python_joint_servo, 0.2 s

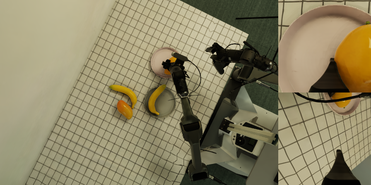R joints -2 49 -39 2 49 -75, 228 -290 190, 56 -2 -83, 80 -25 55, 46. L joints -54 148 -140 -4 60 38, 369 -186 36, 18 -39 -90, -98 -7 -17, 62. Camera 433 118 1435, 3 -5 -100, -90 -44 0
right.servo_j([-0.027, 0.848, -0.685, 0.039, 0.854, -1.311])
right.gripper.move(0.046)
left.servo_j([-0.944, 2.591, -2.436, -0.078, 1.053, 0.663])
left.gripper.move(0.062)

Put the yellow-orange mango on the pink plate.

right.gripper.move(0.047)
left.gripper.move(0.076)
